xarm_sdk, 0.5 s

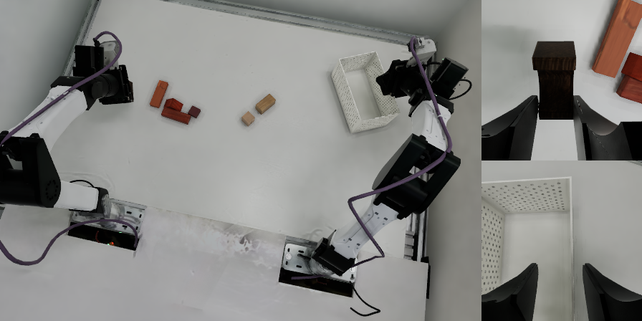R 538 -397 118, 75 41 -52, 43 -90 -9, 40. L 337 336 86, 52 3 -85, 25 -96 12, 29. Camera -31 -84 998, 26 5 -96, 21 -98 0
right.set_servo_cartesian([537.7, -397.0, 117.9, -170.4, -58.3, 17.4])
right.set_gripper_position(393)
left.set_servo_cartesian([336.9, 336.1, 86.3, 172.1, -30.8, 18.4])
left.set_gripper_position(287)

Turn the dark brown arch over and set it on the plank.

right.set_servo_cartesian([530.6, -381.2, 212.8, -164.9, -58.7, 13.2])
right.set_gripper_position(394)
left.set_servo_cartesian([370.8, 291.1, 111.6, 164.3, -43.4, 15.7])
left.set_gripper_position(128)
